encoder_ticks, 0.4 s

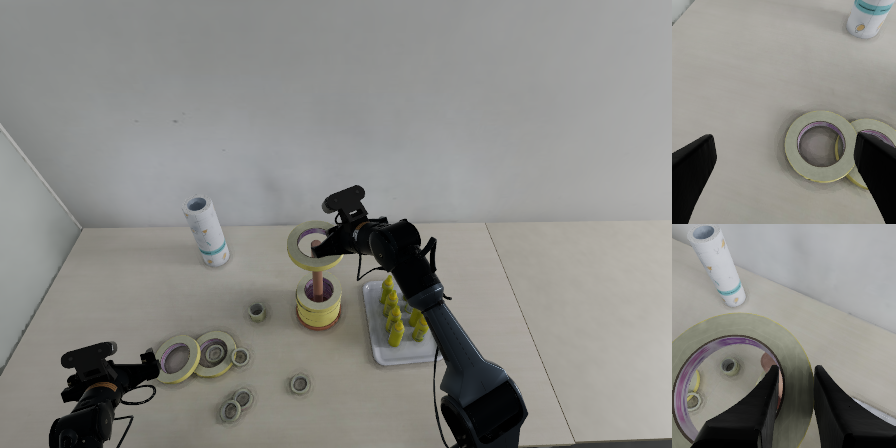R joints 27 91 -104 5 59 -3, 395 -86 380, 66 37 -65, 48 -88 -2, 25. L joints 17 37 -27 2 37 -1, 204 365 198, 71 26 -66, 31 -95 -4, 99. Camera -92 -54 963, 66 -4 -75, -4 -100 2
2354,3083,870,2110,2715,2014,25,2243,2472,1739,2067,2465,2032,99

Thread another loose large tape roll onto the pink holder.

2326,3171,787,2099,2740,2014,0,2243,2472,1739,2067,2465,2032,99
